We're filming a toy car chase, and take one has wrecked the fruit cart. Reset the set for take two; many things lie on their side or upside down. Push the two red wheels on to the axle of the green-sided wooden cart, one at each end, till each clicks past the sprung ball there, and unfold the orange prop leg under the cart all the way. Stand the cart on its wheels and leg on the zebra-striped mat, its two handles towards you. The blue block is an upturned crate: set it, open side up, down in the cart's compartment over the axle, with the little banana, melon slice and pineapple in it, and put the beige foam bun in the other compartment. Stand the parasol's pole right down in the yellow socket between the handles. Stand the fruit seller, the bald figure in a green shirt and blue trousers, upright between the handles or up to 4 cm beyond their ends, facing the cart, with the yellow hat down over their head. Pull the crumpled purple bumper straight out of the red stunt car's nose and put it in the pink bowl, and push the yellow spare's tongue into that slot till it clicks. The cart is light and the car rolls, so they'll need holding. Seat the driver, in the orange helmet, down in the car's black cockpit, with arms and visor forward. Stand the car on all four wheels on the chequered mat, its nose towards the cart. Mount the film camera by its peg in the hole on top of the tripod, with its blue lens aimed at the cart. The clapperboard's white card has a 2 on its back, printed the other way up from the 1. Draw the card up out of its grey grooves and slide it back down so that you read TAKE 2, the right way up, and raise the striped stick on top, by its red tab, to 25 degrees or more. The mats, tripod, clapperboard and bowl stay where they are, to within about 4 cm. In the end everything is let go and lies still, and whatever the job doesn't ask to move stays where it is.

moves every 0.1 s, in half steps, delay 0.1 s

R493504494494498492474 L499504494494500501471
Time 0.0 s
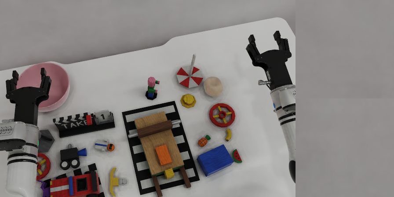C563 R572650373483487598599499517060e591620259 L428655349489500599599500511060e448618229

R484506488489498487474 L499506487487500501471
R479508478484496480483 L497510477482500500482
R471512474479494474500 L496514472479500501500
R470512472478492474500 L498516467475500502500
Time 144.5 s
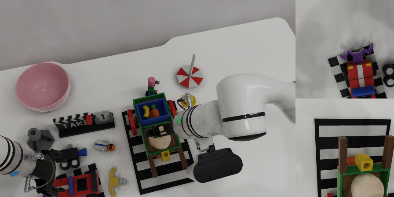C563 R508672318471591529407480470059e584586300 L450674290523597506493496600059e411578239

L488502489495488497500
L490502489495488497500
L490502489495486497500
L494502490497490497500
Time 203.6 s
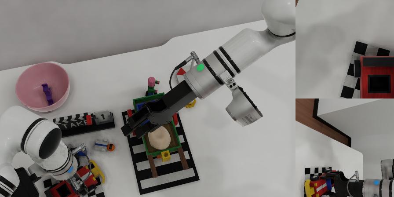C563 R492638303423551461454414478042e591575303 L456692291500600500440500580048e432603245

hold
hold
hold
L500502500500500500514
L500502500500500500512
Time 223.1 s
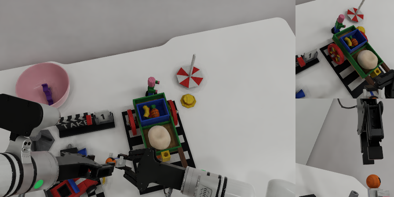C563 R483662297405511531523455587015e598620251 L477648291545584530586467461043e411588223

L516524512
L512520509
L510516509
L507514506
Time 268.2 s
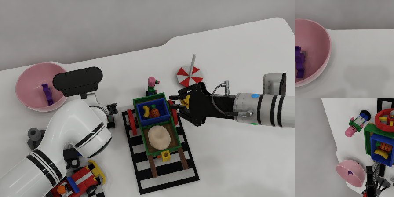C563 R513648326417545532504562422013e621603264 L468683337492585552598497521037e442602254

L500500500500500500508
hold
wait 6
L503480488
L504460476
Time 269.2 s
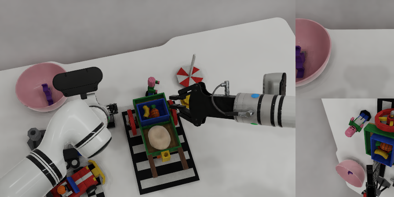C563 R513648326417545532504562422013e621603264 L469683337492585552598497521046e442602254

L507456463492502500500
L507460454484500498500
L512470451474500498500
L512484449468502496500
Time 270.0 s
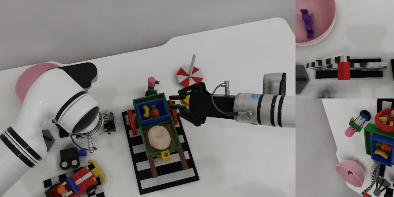C563 R513648326417545532504562422013e621603264 L468675317496597523598500519046e437595257

L454512462484500498500
L439516456482498498500
L463508473490498500500
L468506478492498500500
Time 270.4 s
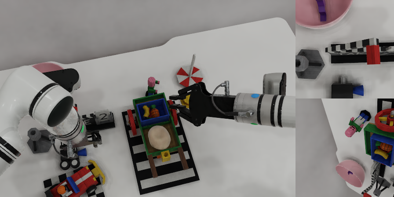C563 R513648326417545532504562422013e621603264 L459678309497599511598500520046e433593255

L469508476490502498500
L461510474490498500500
L470508478492498500500
L480506483494498499500
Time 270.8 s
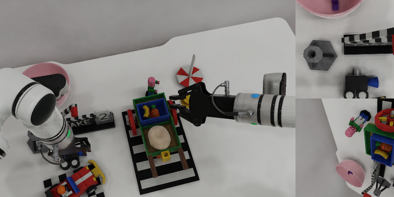C563 R513648326417545532504562422013e621603264 L454679304498600505598501518046e430593254

L481504487494498499500
L482502487
L486502490496500499500
L486502490
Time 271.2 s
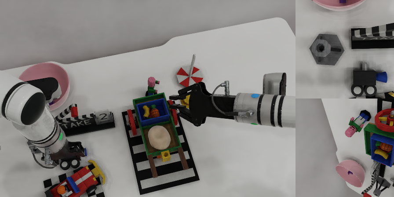C563 R513648326417545532504562422013e621603264 L451680302499600503598500518046e429592253

L486502490496498501500
L488502491
L493502496
L497500497
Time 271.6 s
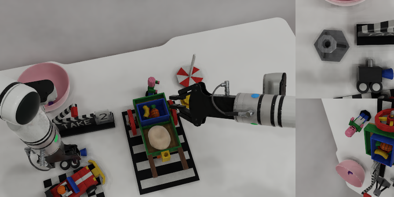C563 R513648326417545532504562422013e621603264 L449681301499600501598501519046e428592252

hold
hold
hold
L496520507498500500513
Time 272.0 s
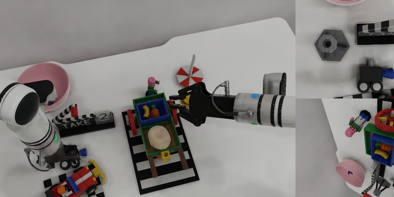C563 R513648326417545532504562422013e621603264 L449681300499600501598501519046e429593253

L497538514499500498513
L500548516499500498509
L499544514
L499536512
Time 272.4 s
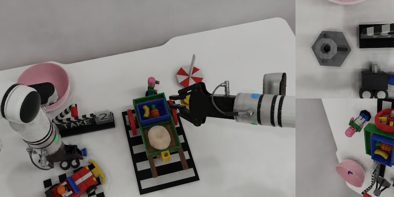C563 R513648326417545532504562422013e621603264 L448688303500600499598500519059e432594254

L502530509
L503526505
L501520502
L501516502
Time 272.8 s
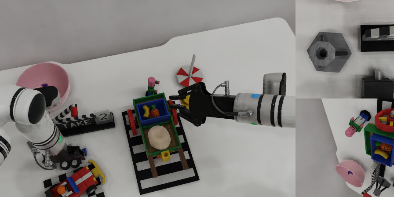C563 R513648326417545532504562422013e621603264 L447694304500600499598500519059e436596255

L501510502
L502510500
L501514502
L502516500
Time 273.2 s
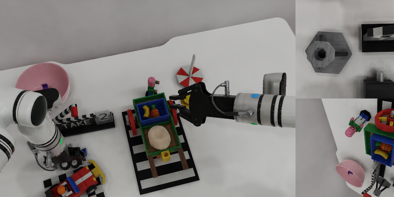C563 R513648326417545532504562422013e621603264 L447697304500600499598500519059e437597256

L502512500
L501506502
hold
hold
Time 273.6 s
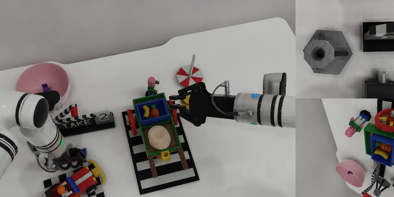C563 R513648326417545532504562422013e621603264 L447698304500600499598500519059e438597256

hold
hold
hold
hold
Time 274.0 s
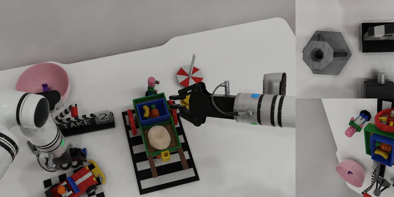C563 R513648326417545532504562422013e621603264 L448698304500600499598500519059e438597256

hold
L500500500500500500460
L500500500500500500460
L500500500500500500460
L500500500500500500460
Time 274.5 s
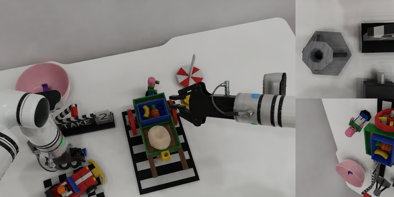C563 R513648326417545532504562422013e621603264 L448698304500600499598500519050e438597256

L500500500500500500460
hold
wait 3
R496500493505494497527 L500480500
R491500485509486496527 L500460500
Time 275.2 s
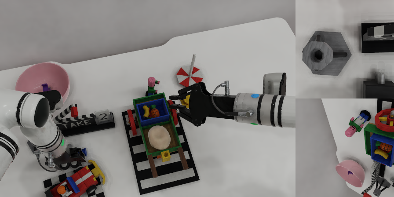C563 R513649326417545532504563422018e621603264 L448698304500600499598500519050e437597256

R485498476514478493517 L503444497501504496490
R486498474516474492500 L512438493501508494490
R484498471520470493500 L524446487505516489490
R484500473520472493500 L534456486506524483490
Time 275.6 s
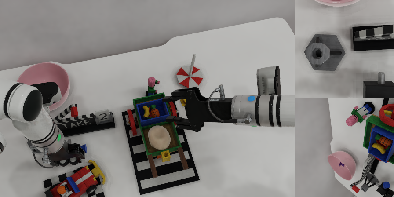C563 R510649321414547523521571432039e620602267 L450687304503600500599497513050e432594254

R480498472518472494500 L533462481504524483490
R479498468520470495500 L535460484506524483490
R480498471519470496500 L537460482508524483490
R480498471519470496500 L535462482508524483490
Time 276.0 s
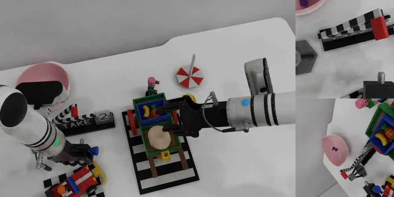C563 R507649314413548511537578450039e618602270 L458679301516599503599485494050e426593249

R480498471521470499500 L535462484511524482490
R481498469521468499500 L535462484511522482490
R481498469518470500500 L537462484512522484490
R478496470520470501500 L537462484512524484490
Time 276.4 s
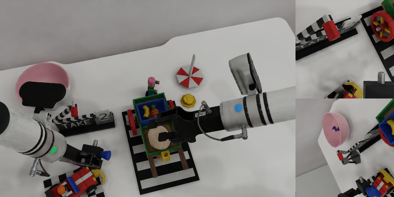C563 R503649307413549497548584476039e614602274 L467670297530595507592473472050e421593243

R480498471518472502500 L534464486512522484490
R483496475516474502500 L530468489512516486490
R488498483510480502500 L523476491509512490490
R487496485510484502500 L516480492506510491490
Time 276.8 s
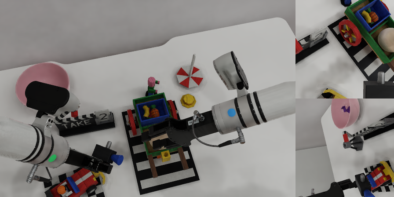C563 R500649303414549488550586494039e611603277 L473665295539592509585468459050e419593239

R489498487510486502500 L514482495506510493490
R491498487508488502500 L512484495505508495490
R492500490506490501500 L511486497505506495490
R494498492506492501500 L507490498505504497490
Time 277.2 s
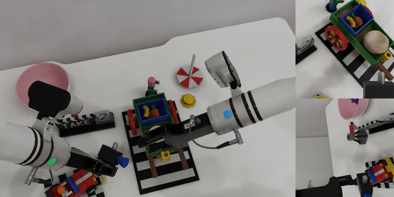C563 R499649300415549483549587504039e609603278 L476662293543590510581466451050e418593238

R494498492503492503500 L507492498503504497490
R492498490505492503500 L509490496503504495490
R492498490506492501500 L509488496505504495490
R494498492504494501500 L505492497
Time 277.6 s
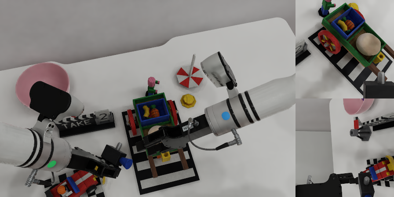C563 R498649299415549480548587510039e607603279 L478660293546588511578465447050e418593236

R497498497
hold
hold
hold
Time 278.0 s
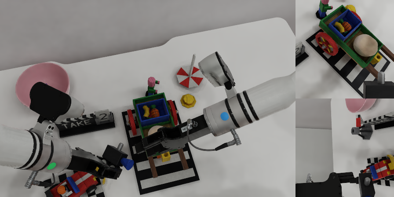C563 R497648298415549479547587512039e606603280 L479659292547588511577466446050e418593236

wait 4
R482510500
R463520499
R453528497500502500500
R457526498
R466520496
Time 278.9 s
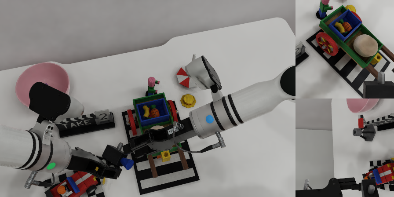C563 R490652298415548480547588512039e601605280 L479659292547588511577466447050e417593235

R472516495
R477516494
R481514495
R486512497
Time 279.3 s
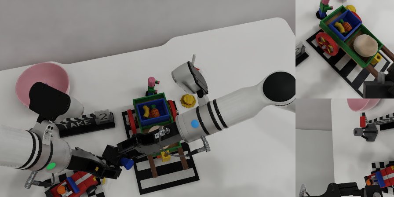C563 R484655297415548480547588511039e596607281 L479659292547588511577466447050e417593235

R492508498
R492508498
R488510497
R487510495
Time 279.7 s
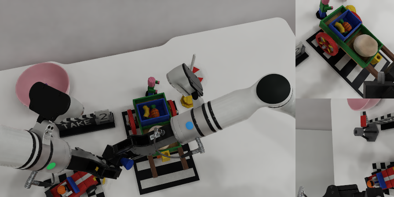C563 R482656297415548480547588511039e594608281 L479659292547588511577466447050e417593235

R491508496
R497506497
R500504500
R500504500
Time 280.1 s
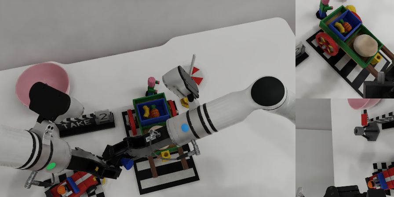C563 R481657297415548480547588511039e593608281 L479659292547588511577466447050e417593235

hold
hold
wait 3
R500500500500500500461
R500500500500500500461
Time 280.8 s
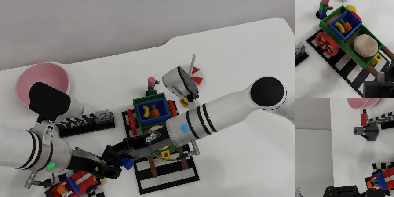C563 R481657297415549480547587511033e593608281 L479659292547588511577466447050e417593235

R500500500500500500473
R500498500500500500477
R500498500500500500477
R500498500500500500477
R500498500
R500498500
R498500500
R498500500
L498500500500500500514
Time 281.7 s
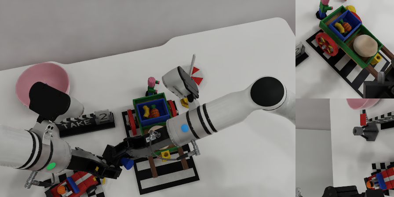C563 R481657297415549480547587512023e593608281 L479659292547587511577465447050e417593235

L498500500500500500510
L500500500500500500509
hold
hold
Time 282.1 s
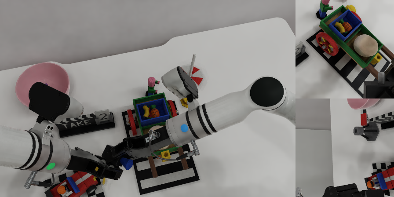C563 R481657297415549480547587512023e593608281 L479659292547588511577466447059e417593235

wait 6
L488478497
L476458496
L461446499505494497500
L455444499508490494500
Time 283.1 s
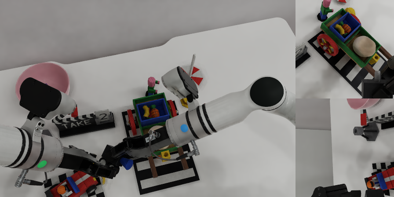C563 R481657297415549480547587512023e593608281 L476653292548587512577465447059e415591234

L466468496505492497500
L467480502508486494500
L461478507516478485500
R500474500496504501490 L449476508519472482500
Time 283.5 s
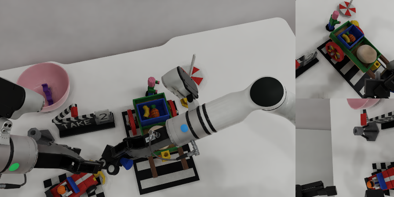C563 R481657297415549480547587512023e593608281 L468645294552582525580464452059e412589223

R500448500493506502490 L449476506517472481500
R500432510491508504490 L455480508514476483500
R497430522485510504490 L461482507514478483500
R495436521486510505490 L470484505512482484500
